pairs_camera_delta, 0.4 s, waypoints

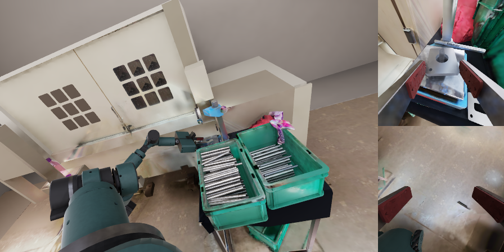R 732 645 162, 69 42 59, 51 29 -81, 86. L 76 85 905, 95 3 32, 28 44 -85, 44. Base. Head 58 43. Camera 644, -33 -79 -52

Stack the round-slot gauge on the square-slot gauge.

R: position x=+0 y=+0 z=+0 | L: position x=-11 y=-8 z=-9 rotation rx=+0.0 ry=+0.1 rz=-0.1 grip=-44 | base forward=+0 left=+0 turn_left=+0.0
